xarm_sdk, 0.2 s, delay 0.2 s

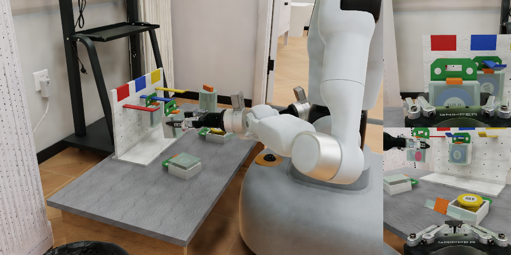R 306 -137 316, 81 51 -30, 54 -84 0, 0. L 496 111 419, 99 -1 -13, -1 -100 0, 76. Camera -23 1165 877, 36 -85 -38, -92 -39 0
right.set_servo_cartesian([305.9, -136.9, 315.5, 179.5, -72.5, 32.8])
right.set_gripper_position(0)
left.set_servo_cartesian([495.8, 111.4, 418.6, 179.2, -82.8, 0.5])
left.set_gripper_position(637)

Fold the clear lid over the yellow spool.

right.set_servo_cartesian([343.6, -129.9, 359.7, 178.8, -73.2, 33.5])
left.set_servo_cartesian([495.6, 61.8, 416.9, 178.8, -82.8, 0.8])
left.set_gripper_position(519)
